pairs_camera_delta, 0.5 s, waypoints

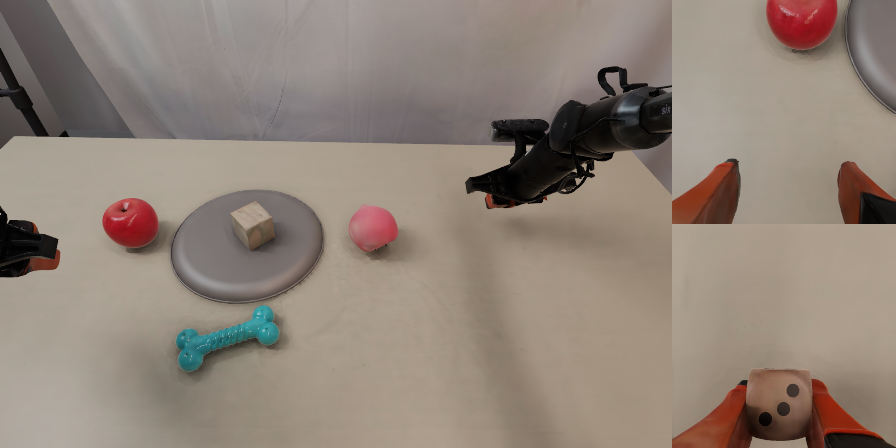R 281 -43 665, -5 30 95, 100 -3 6, 27. L -349 36 428, -1 25 97, 100 2 1, 50. Camera 499, 2 -70 -71

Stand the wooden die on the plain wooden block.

R: position x=-133 y=-24 z=-66 rotation rx=+0.8 ry=-10.5 rz=-10.5 grip=-27 | L: position x=+0 y=+0 z=+0 rotation rx=+0.1 ry=-0.1 rz=+0.0
